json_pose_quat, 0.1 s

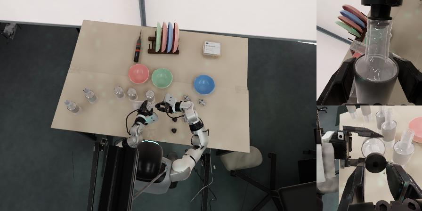R 323 1 178, 4 88 -48, 96 -17 -22, 28. L 336 62 136, 92 -23 -30, -38 -51 -77, 53. Camera -32 -43 1367, 29 4 -96, 15 -99 0
{"right": {"position": [0.323, 0.001, 0.178], "rotation": [0.396, -0.695, -0.507, -0.322], "gripper": 0.028}, "left": {"position": [0.336, 0.062, 0.136], "rotation": [0.200, -0.670, 0.450, -0.555], "gripper": 0.053}}

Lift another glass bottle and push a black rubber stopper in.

{"right": {"position": [0.324, 0.007, 0.171], "rotation": [0.396, -0.695, -0.508, -0.320], "gripper": 0.016}, "left": {"position": [0.336, 0.063, 0.136], "rotation": [0.200, -0.671, 0.450, -0.554], "gripper": 0.042}}
